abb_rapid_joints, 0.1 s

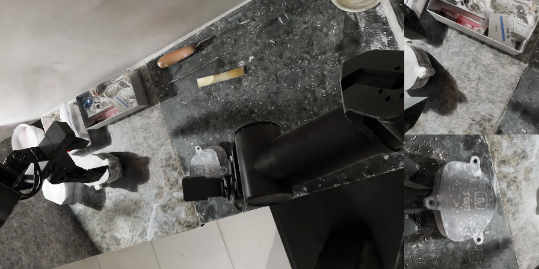R joints 123 -153 -71 -111 -67 37 -27, 216 74 23, 14 47 -87, 96 -27 1, 31. L joints 85 108 58 -109 38 52 -34, 364 405 111, 0 0 -100, -90 -43 0, 84. Camera 246 -295 851, 9 45 -89, -31 -83 -46
T_ROB_R: MoveAbsJ [122.7,-152.5,-70.7,-110.9,-66.7,37.4,-26.9], vmax, fine, tool0;
T_ROB_R: g_MoveTo 31.1;
T_ROB_L: MoveAbsJ [84.6,108.4,58.0,-109.1,37.6,51.7,-33.9], vmax, fine, tool0;
T_ROB_L: g_MoveTo 83.9;

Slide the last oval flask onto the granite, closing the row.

T_ROB_R: MoveAbsJ [125.3,-156.4,-72.4,-107.3,-67.1,35.2,-29.1], vmax, fine, tool0;
T_ROB_R: g_MoveTo 31.0;
T_ROB_L: g_MoveTo 84.5;
